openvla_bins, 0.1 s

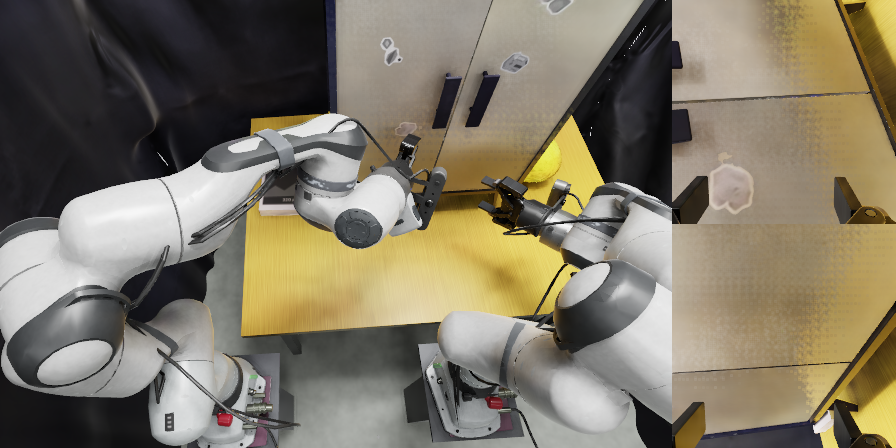R 370 -83 989, -68 -48 55, 19 61 77, 88. L 161 -138 864, 37 -41 83, -22 83 51, 88. Camera 1118, -2 -47 -88

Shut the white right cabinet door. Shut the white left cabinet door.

done
